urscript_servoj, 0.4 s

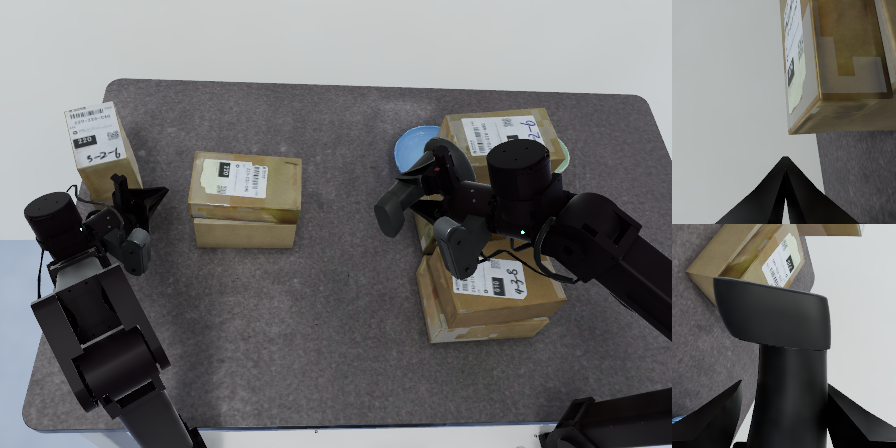R joints 43 80 85 -37 -2 -96, 304 -15 334, 60 60 -53, 32 43 84, 47. L joints 30 99 50 25 67 112, 422 359 169, 76 -62 -18, -14 10 -98, 0. Camera -116 189 911, 53 -14 -84, -8 -99 11
servoj([0.7455, 1.3978, 1.4880, -0.6485, -0.0281, -1.6715]) # right
rq_move(121) # right
servoj([0.5210, 1.7347, 0.8805, 0.4329, 1.1730, 1.9622]) # left
rq_move(255) # left

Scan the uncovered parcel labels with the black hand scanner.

servoj([0.6392, 1.3237, 1.5473, -0.9308, -0.0157, -1.6765]) # right
rq_move(249) # right
